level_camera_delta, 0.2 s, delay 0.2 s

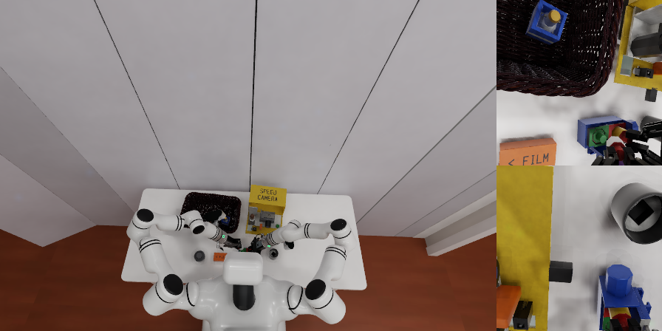R 28 1365 350, -50 87 -2, 2 -2 -100, 12. L -34 1325 356, 49 87 -4, 87 -49 3, 12. Camera 1435, 1 85 52, 100 -1 0

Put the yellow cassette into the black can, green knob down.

R528459501502509500488 L500500500500500500488
